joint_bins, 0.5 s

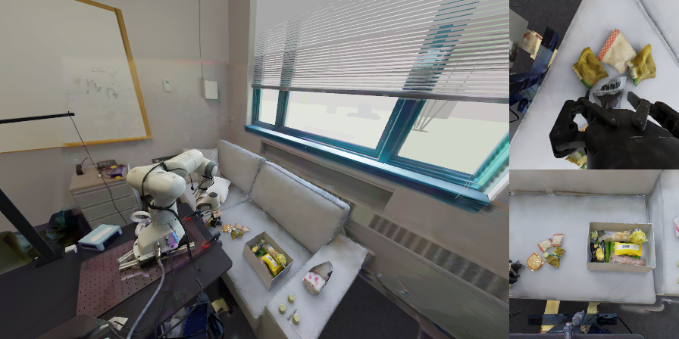R joints 31 86 9 -97 51 192 37, 390 245 6, 7 5 -100, 85 52 9, 82. Camera -73 -677 1075, 62 64 -45, 74 -67 6

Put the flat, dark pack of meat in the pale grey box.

128 127 128 127 128 127 128 206
